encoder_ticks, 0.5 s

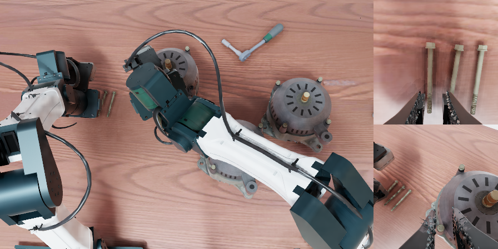R joints 54 110 86 -14 17 13, 366 150 190, 69 42 -59, 53 -85 1, 16. L joints 13 106 59 -24 9 16, 376 325 30, 35 -5 -93, -7 -100 3, 15. Camera -3 1 921, 35 8 -93, 5 -100 -7
2658,3300,3022,1890,2242,2194,16,2195,3257,2718,1777,2150,2233,15

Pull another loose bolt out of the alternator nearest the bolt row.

2658,3300,3022,1890,2242,2194,16,2191,3176,2855,1594,2182,2291,15
